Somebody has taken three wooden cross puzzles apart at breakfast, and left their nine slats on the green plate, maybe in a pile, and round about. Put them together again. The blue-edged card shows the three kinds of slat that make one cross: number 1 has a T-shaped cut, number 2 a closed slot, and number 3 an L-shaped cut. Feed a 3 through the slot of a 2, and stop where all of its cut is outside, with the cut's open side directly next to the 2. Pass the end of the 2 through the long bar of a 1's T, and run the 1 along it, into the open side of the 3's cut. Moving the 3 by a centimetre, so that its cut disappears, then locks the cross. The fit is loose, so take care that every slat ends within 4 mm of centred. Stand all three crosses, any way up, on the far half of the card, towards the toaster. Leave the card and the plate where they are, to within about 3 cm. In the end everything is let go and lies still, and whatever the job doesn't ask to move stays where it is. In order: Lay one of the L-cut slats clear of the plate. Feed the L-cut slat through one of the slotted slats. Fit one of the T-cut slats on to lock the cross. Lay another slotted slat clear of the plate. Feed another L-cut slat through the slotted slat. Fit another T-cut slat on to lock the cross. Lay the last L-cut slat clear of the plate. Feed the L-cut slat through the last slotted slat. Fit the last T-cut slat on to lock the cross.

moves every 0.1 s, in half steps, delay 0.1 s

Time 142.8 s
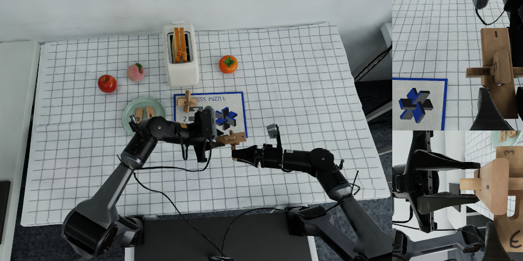C573 R526682287406532515533595502028 L516678297578563506507501400028

L502500494
L502500496
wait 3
L500500496
L500502494
L502508494
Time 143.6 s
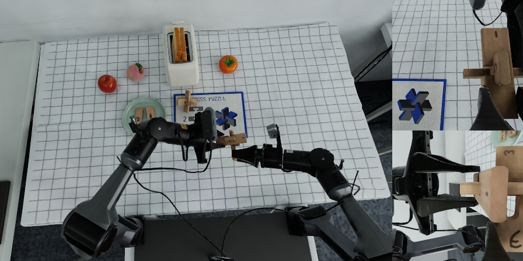C573 R526682287406532515533595502028 L516678296578563506507501400028

L504512498
L504510504
L504508508
L503506510500498500490
L505506512500496502490
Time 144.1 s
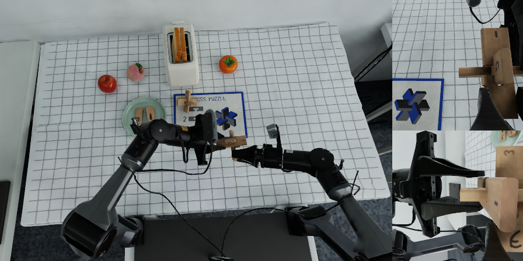C573 R526682287406532515533595502028 L516679295578563505506501400028

L504508508
L502508506
L500508502
L498510500
L496510496
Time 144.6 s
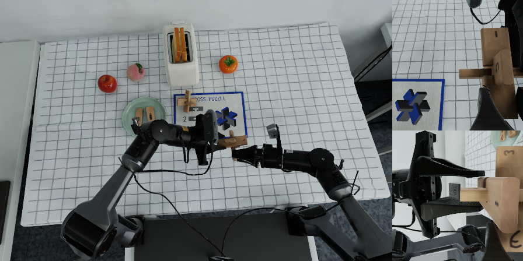C573 R526682287406532515533595502028 L517679295578563506506501400028

L496512494
L502514498
L508514504
L508514506
L506514506
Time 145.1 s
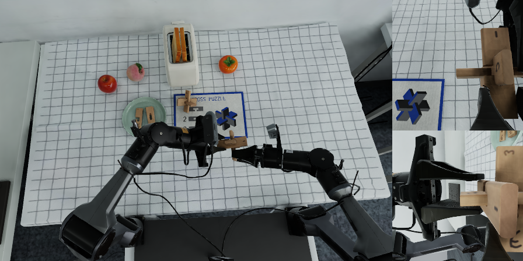C573 R526682287406532515533594502028 L517680294578563506507502400028

L506514506
L504516506
L504514506
L504514506
L502512504
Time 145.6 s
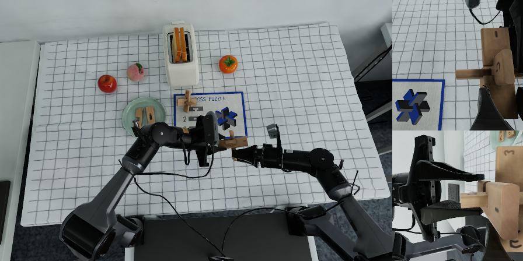C573 R526682287407533515533594502028 L517680295578563507507502400028

R498496498 L502510504
R498494496 L500506502
R498494496 L500506502
R498492496 L500504502
R498492496 L500504502
R498492496 L494498506502502496490
R498494498 L490490507503502490490
R498494496 L490492507503502490490
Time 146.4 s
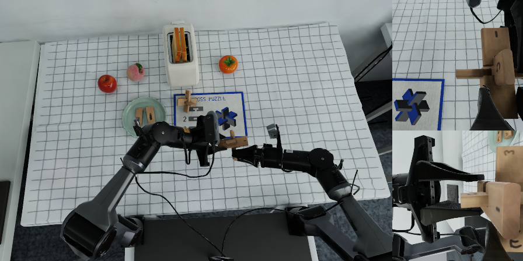C573 R526683288407533515534594501028 L518681295578562506507501400028

R498496496 L492494504502502494490
L490488501
L486480503
L486480505
L488480507
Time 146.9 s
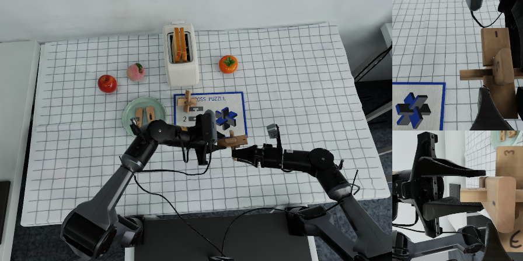C573 R526681287406531514532595502028 L517680296580560506506502400028

R502508504 L492482504
R504512506 L494484504
R504512506 L494486502
R504510506 L496488500
R504510504 L496488498
R504510504 L494488500
R504510504 L494488502
R502508504 L494486502
R502508502 L496488500
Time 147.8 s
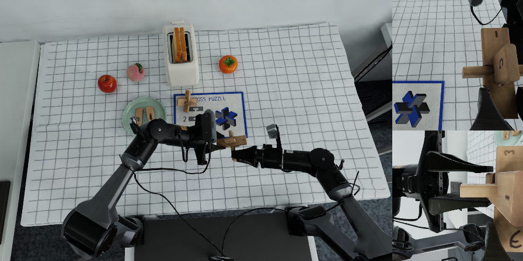C573 R525681286406531514532595503028 L517680296579561505505501400028

R502506502 L496488500
R502504502 L496490500
L498492500
L500494500
hold
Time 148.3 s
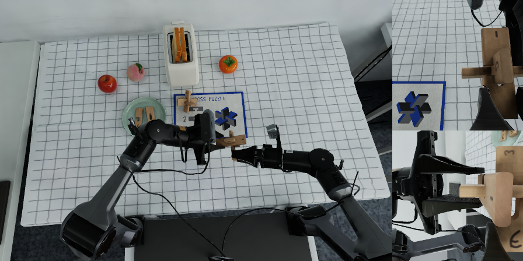C573 R525681287406532514533595502028 L516679296580560506506502400028

hold
L504502498498498500490
L508506498496496500490
L508506500
L506508504496496504490
L506508504496498504490
L508508504
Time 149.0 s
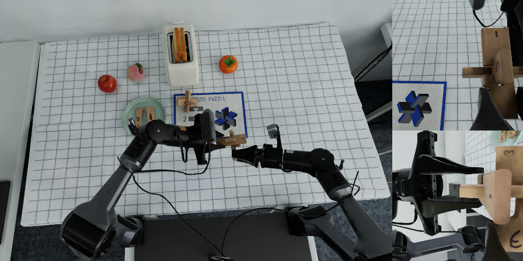C573 R526682287406532515533595502028 L516679296580560507508501400028

L506508502
L504510498
L502508496
L502510494
L501510490
L501510488
L504512492
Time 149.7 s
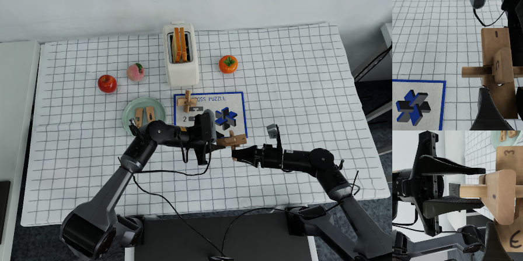C573 R526682287406532515533595502028 L516680296579560507508501400028

L510514497
L510514499
L510512499
L508512498
L506514498
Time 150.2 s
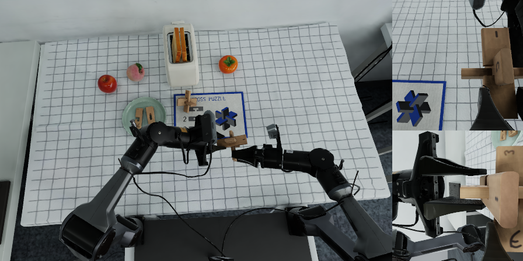C573 R526682287406532514533595502028 L517680295579560508508502400028

L506514498
L506514498
L506512496
L504510496
L504508496
R498496500 L502506496
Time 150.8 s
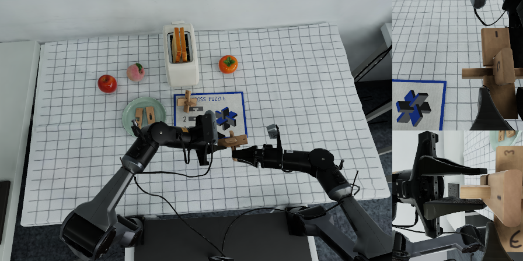C573 R526682287407533515533594501028 L517681296579561508509501400028

R498494500 L502504496
R498494500 L502502496
R498494500
R498494500
R498494500 L496500500500500502490
R498494500 L490498499498500504490
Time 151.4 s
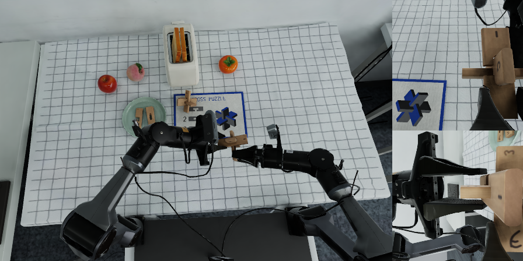C573 R526683287407533515534594501028 L518681296579561508509501400028

R498494500 L490498499
R498496500 L490500499
L492492502
R504506502 L492488502
R504508502 L494488506
